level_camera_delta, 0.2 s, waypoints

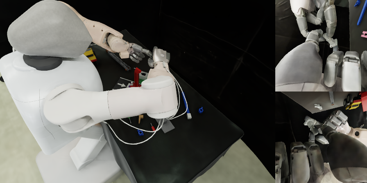R 75 717 810, -22 67 70, -55 51 -66, 10, tips -40 -88 195, -39 -103 193, -22 -78 97, -3 -80 91, 16 -85 80. L 72 728 814, 82 11 -55, 20 86 48, 51, tips -49 68 198, -47 129 199, -25 78 97, -3 80 93, 15 86 83. Camera 950, -1 79 61, 100 1 0

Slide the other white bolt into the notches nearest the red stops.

R500500500500500500490t500500500i500500500 L497500502500500500502t500500500i500500500
